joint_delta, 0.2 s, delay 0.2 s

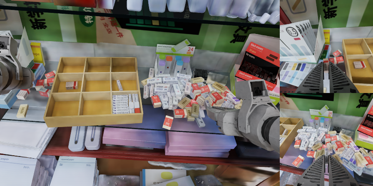R joints -53 -40 0 -118 62 -59 -29, 594 -310 89, 73 2 -69, 4 -100 1, 10. L joints 20 4 4 -81 -6 64 11, 765 272 94, 72 14 -68, 7 -99 -13, 16. Camera 241 -21 568, 67 -11 -74, -11 -99 6

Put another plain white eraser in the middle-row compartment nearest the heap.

R656647381572493462346495 L494481541480500521493496
